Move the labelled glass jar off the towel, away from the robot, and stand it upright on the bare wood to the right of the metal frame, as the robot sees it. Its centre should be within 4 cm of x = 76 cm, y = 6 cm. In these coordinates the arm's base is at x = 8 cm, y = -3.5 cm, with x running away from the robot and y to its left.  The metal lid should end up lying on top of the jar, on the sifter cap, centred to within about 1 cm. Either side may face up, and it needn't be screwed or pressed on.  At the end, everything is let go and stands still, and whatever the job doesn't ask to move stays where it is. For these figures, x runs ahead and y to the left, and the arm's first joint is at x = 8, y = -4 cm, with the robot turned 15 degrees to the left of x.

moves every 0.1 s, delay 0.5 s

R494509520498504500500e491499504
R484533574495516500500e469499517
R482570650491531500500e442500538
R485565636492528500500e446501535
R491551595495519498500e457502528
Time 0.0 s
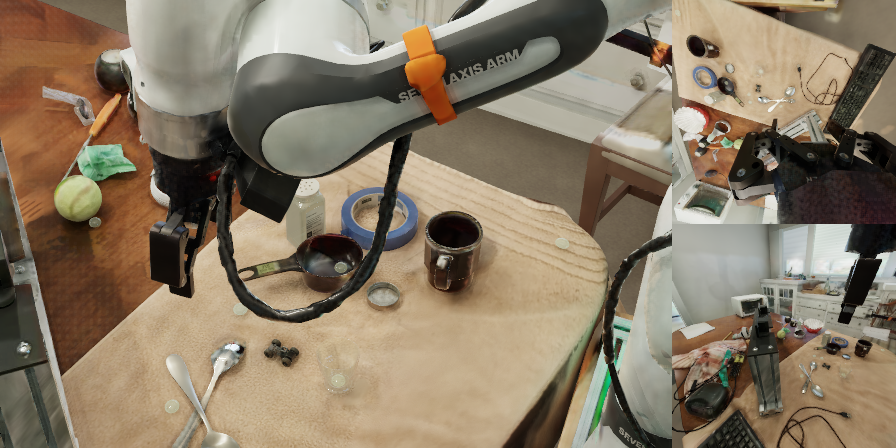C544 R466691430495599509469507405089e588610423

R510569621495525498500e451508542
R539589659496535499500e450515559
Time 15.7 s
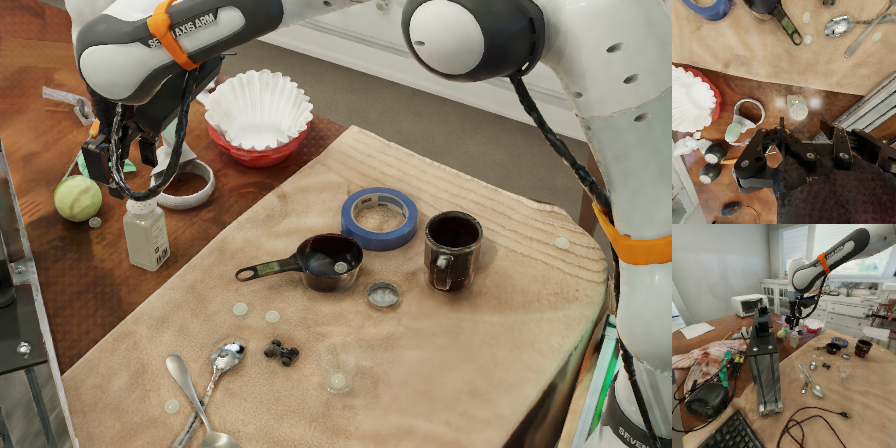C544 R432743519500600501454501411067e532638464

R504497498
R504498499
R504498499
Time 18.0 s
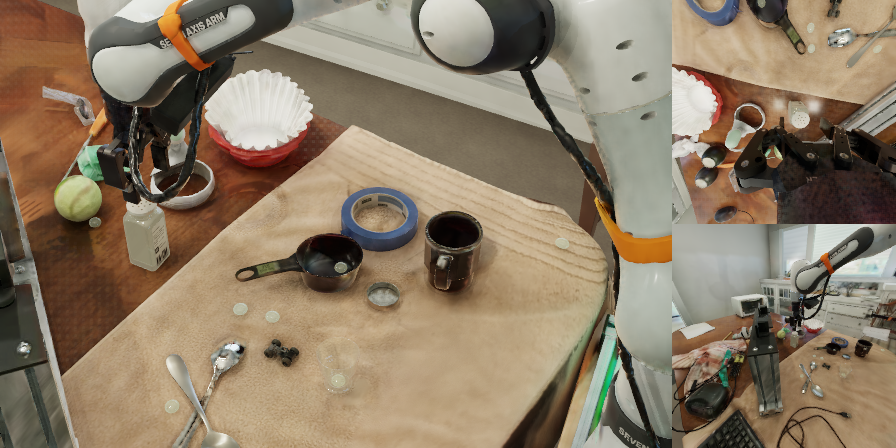C544 R438745518501600500459500409067e535636464

R599515473500486501500e550464470
R598514468500486501500e550467468
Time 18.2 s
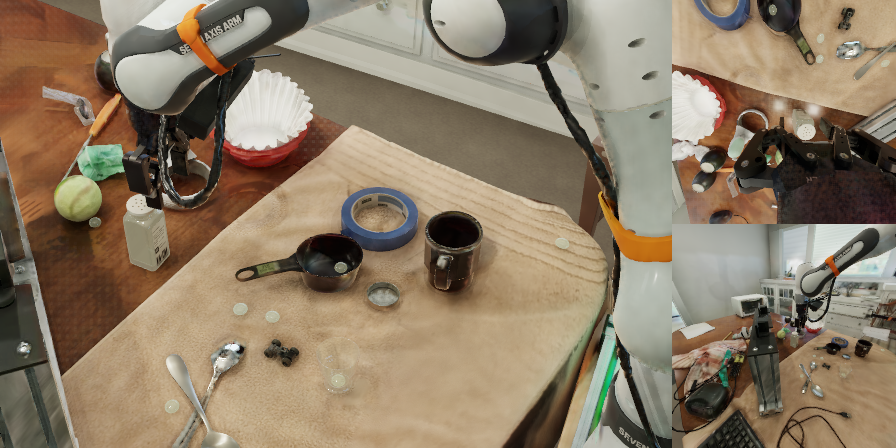C544 R445748519501600500465500406067e538633463

R594513465500487502500e549471467
R586511464501488502500e546475467
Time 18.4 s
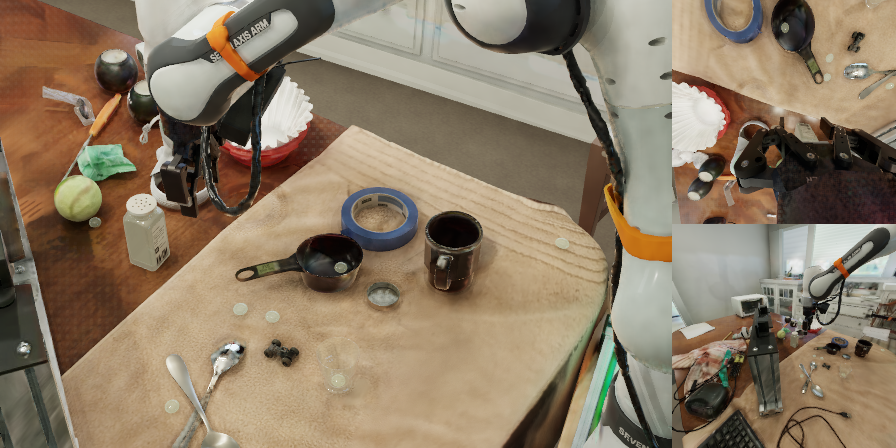C544 R456751518502600500471501404067e543628462

R577508465501489503500e543479469
R564505468501490503500e538483471
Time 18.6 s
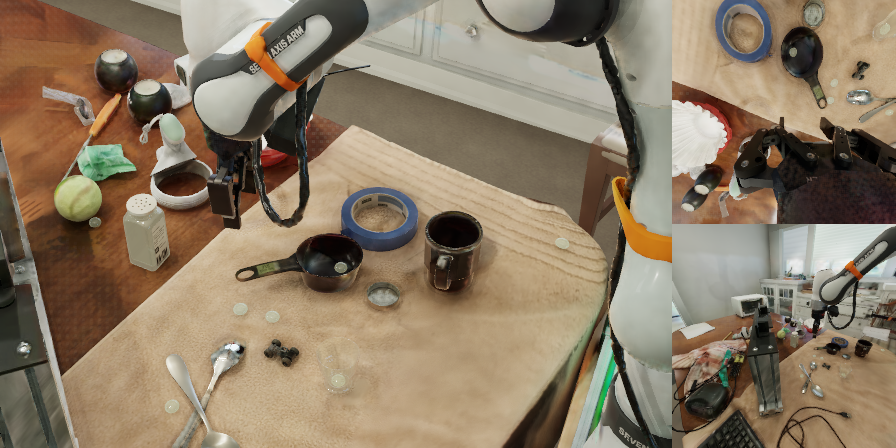C544 R469755516502600500478500402067e549624459

R550502474501492503500e531487476
R533499483501495503500e523491481
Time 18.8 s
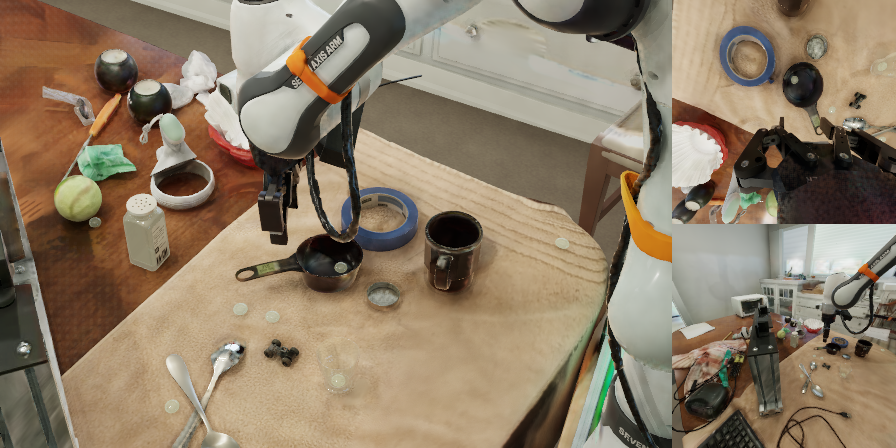C544 R483758512503600499485500401067e555620456

R517496491502497503500e515494487
R505494498502499502500
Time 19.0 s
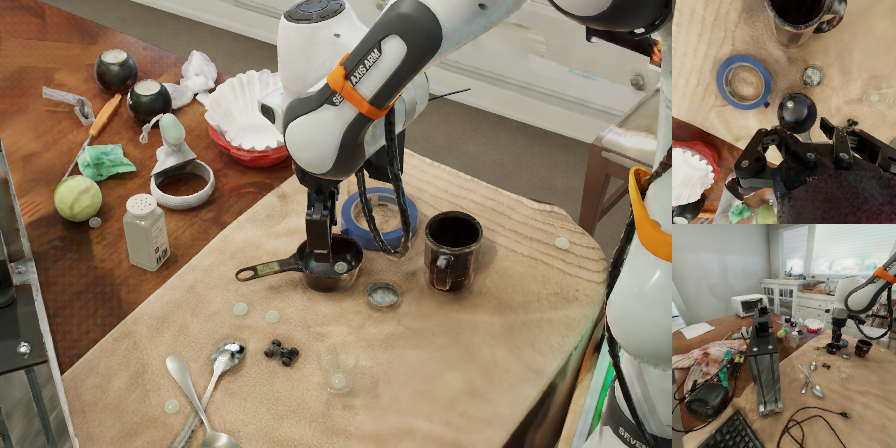C544 R496761507503600499491499400067e560617452

R500494502
R498494504
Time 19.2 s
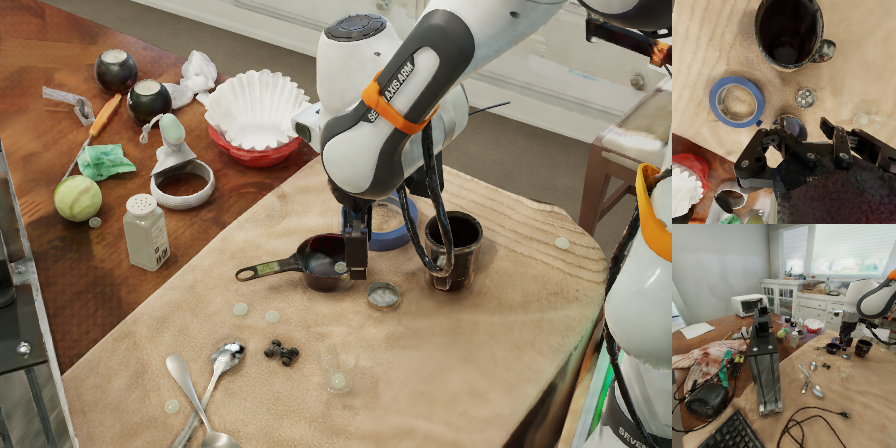C544 R506763502502600499496499400067e565614449

R497495505
R497495504
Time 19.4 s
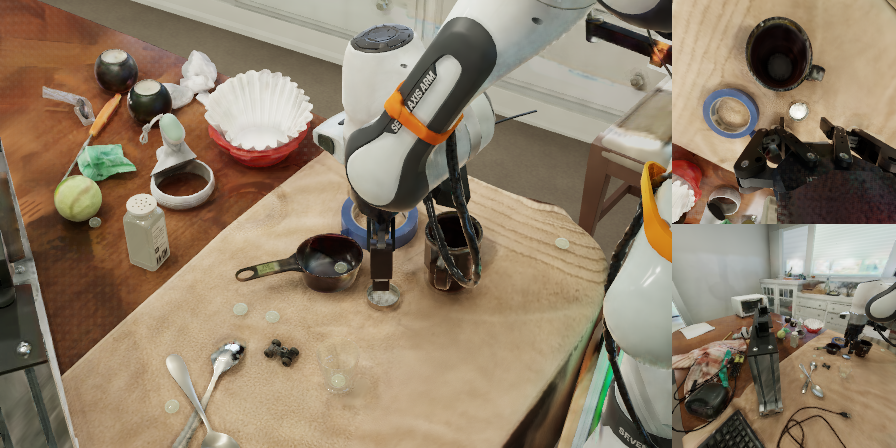C544 R511764499502600498499498400067e568613447

R498496504
R498497503
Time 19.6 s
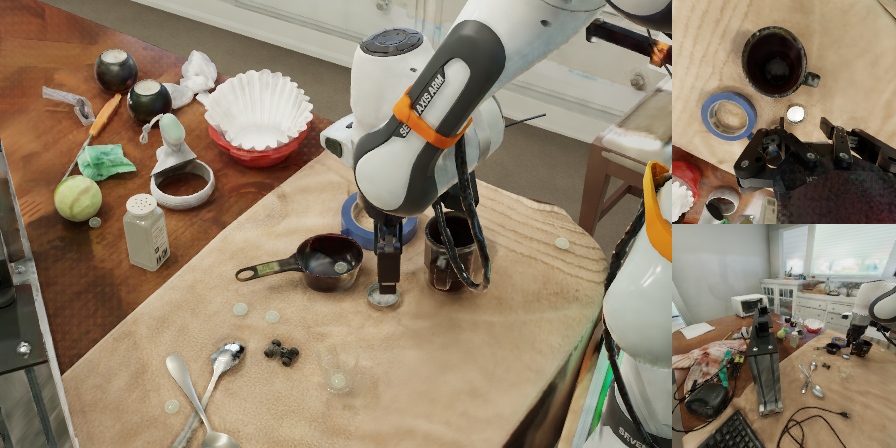C544 R513764498501600499499499400067e569613446

R499498502
hold
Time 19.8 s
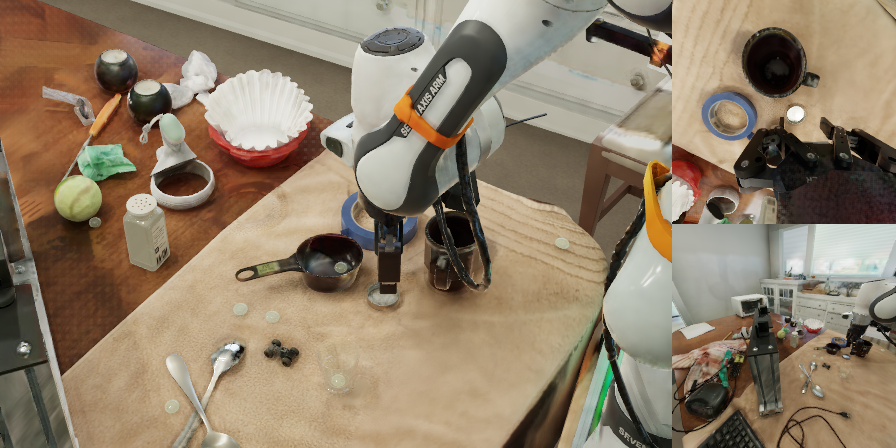C544 R513764498501600499499499400067e569613445

hold
hold
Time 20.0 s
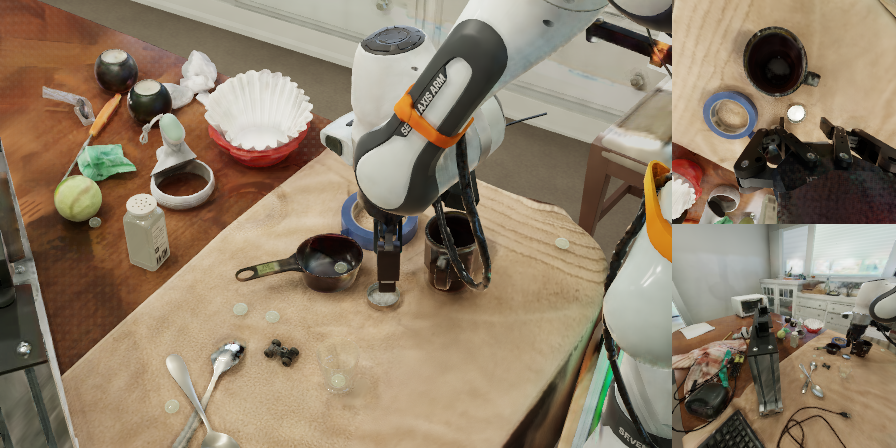C544 R512763498501600499499499400067e570613445

hold
hold
